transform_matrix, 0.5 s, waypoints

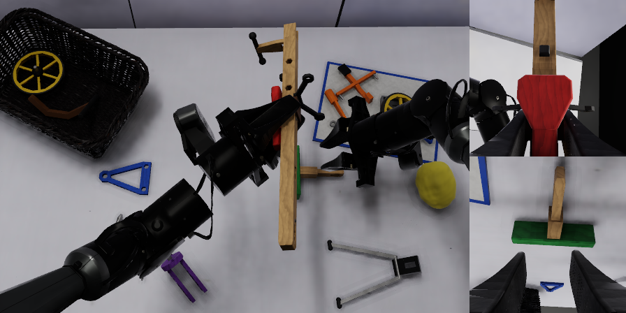R 408 -138 74, 3 55 -83, -100 -3 -6, 32. L 357 -49 313, 61 -77 15, 12 28 95, 25. Camera 28 14 931, 40 0 -92, 1 -100 0
right matrix: 0.053 -0.998 0.031 0.408 -0.833 -0.027 0.553 -0.138 -0.551 -0.055 -0.833 0.074; gripper: 0.032
left matrix: 0.780 0.121 0.614 0.357 0.566 0.285 -0.774 -0.049 -0.268 0.951 0.154 0.313; gripper: 0.025

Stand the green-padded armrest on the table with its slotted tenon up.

right matrix: 0.001 -1.000 -0.003 0.404 -0.855 -0.003 0.518 -0.141 -0.518 0.002 -0.855 0.056; gripper: 0.031
left matrix: 0.780 0.115 0.615 0.358 0.566 0.289 -0.772 -0.049 -0.267 0.950 0.160 0.313; gripper: 0.000
